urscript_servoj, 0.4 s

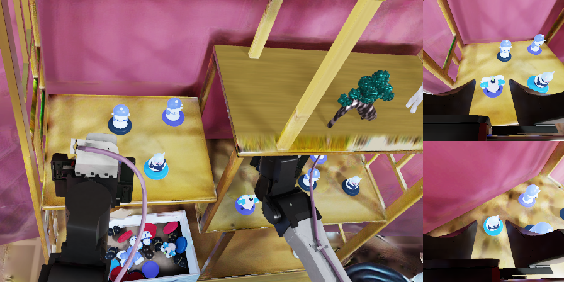R joints 13 87 85 -20 42 14, 443 -237 342, 83 -49 -27, -51 -86 1, 59. L joints -11 67 97 -36 -6 -1, 334 183 488, 99 -9 -11, -9 -100 1, 71. Camera -93 195 1158, 55 -26 -79, -15 -96 22
servoj([0.2345, 1.5099, 1.4788, -0.3467, 0.7327, 0.2505]) # right
rq_move(81) # right
servoj([-0.1886, 1.1715, 1.6938, -0.6362, -0.1023, -0.0164]) # left
rq_move(46) # left

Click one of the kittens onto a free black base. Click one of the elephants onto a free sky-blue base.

servoj([0.2186, 1.5098, 1.4719, -0.3265, 0.7093, 0.2295]) # right
rq_move(91) # right
servoj([-0.1919, 1.1693, 1.6835, -0.6221, -0.1045, -0.0137]) # left
rq_move(57) # left
